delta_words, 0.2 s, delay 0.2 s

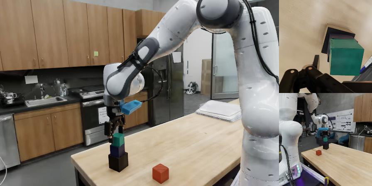R -116 377 807, 0 100 0, -37 0 -93, 89. Camera 521, -1 20 98, 100 3 0

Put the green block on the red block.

R right 5 down 3 near 2 cw 2 close 53
